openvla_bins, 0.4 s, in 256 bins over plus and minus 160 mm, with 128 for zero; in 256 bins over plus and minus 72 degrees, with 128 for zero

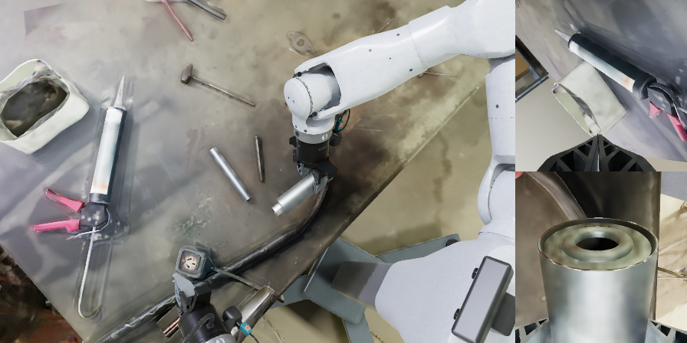R 121 29 966, 6 74 67, 51 55 -66, 40. L -153 197 781, -50 -60 62, -23 79 57, 0. Camera 1055, 0 -19 -98

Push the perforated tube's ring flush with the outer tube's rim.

193 138 144 147 105 110 0 129 128 128 128 128 128 0
